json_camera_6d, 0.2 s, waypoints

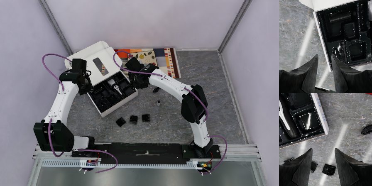R -14 -34 959, -20 6 98, 96 -19 21, 44. L -292 -12 917, -16 4 99, 93 -34 16, 25. Camera 944, -3 -49 -87
{"right": {"position": [-0.014, -0.034, 0.959], "rotation": [-0.198, -0.980, 0.017, 0.959, -0.190, 0.209], "gripper": 0.044}, "left": {"position": [-0.292, -0.012, 0.917], "rotation": [-0.339, -0.941, -0.012, 0.927, -0.337, 0.164], "gripper": 0.025}}

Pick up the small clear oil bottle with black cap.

{"right": {"position": [0.036, -0.015, 0.950], "rotation": [-0.071, -0.981, 0.181, 0.990, -0.047, 0.134], "gripper": 0.043}, "left": {"position": [-0.291, -0.012, 0.917], "rotation": [-0.338, -0.941, -0.006, 0.929, -0.335, 0.160], "gripper": 0.025}}
